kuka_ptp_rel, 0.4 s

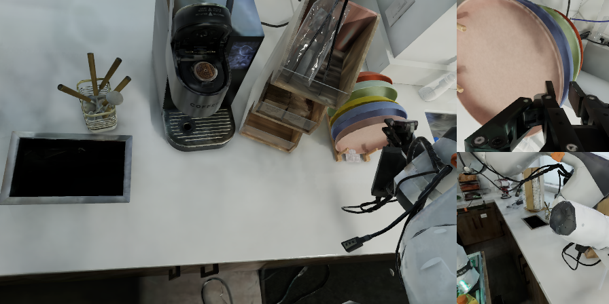R joints -1 21 -40 -109 105 146 -38, 632 -428 217, 86 -14 -50, 52 21 83, 23. Camera 300 201 864, 36 -27 -89, -10 -96 25

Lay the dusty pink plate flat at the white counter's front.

PTP_REL {A1 -0.83, A2 3.11, A3 0.95, A4 2.90, A5 1.26, A6 -0.18, A7 0.54}
GRIP(22.6)
